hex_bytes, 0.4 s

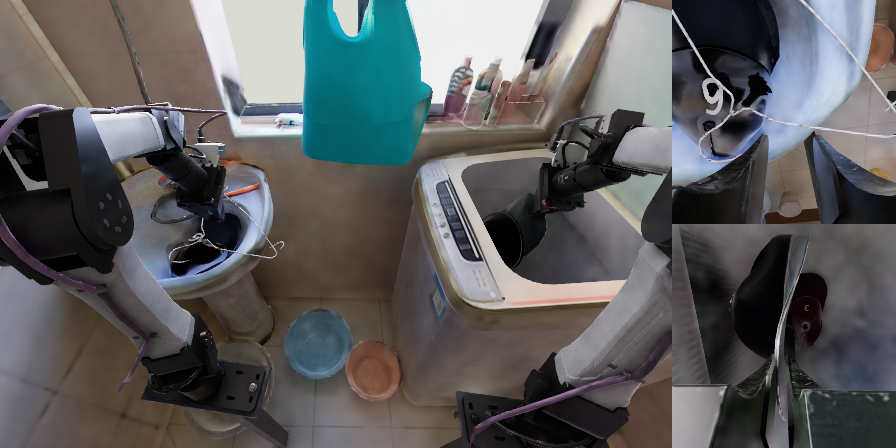R 452 476 481, -5 82 57, 99 11 -8, 7. L -306 455 478, 9 92 39, 99 -4 -14, 37. Camera 1034, -3 73 69, 100 3 0

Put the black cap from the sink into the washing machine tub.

6E9829A0C8187C97B9FFF8587748778AB7A779E945
